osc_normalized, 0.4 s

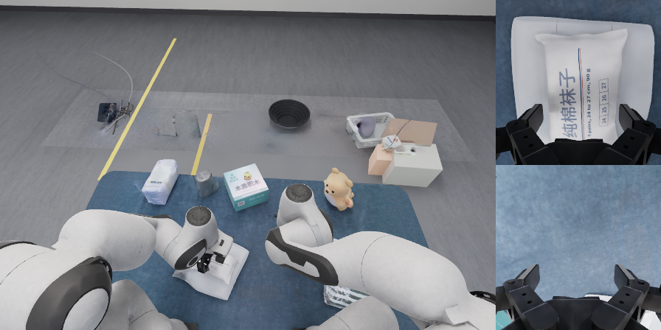R 304 -136 161, 0 0 -100, -95 30 0, 85. L 268 133 79, 0 -1 -100, -95 31 0, 85. Camera -81 -17 1072, 63 3 -78, 5 -100 0

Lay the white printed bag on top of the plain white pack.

[0.000, 0.000, 0.000, 0.000, 0.000, 0.000, -1.00, 0.028, 0.130, 0.402, 0.000, 0.000, 0.000, -1.00]
